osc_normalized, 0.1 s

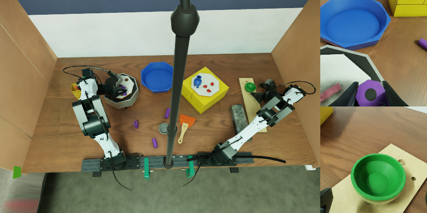R 404 -572 55, 69 58 -43, 64 -77 -1, 91. L 367 230 167, 36 -74 -56, -89 -46 4, 23. Camera -189 46 992, 47 -1 -88, -4 -100 0

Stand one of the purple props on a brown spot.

[0.000, 0.000, 0.000, 0.000, 0.000, 0.000, -0.86, 0.007, 0.018, -0.005, 0.002, -0.004, -0.003, 0.84]
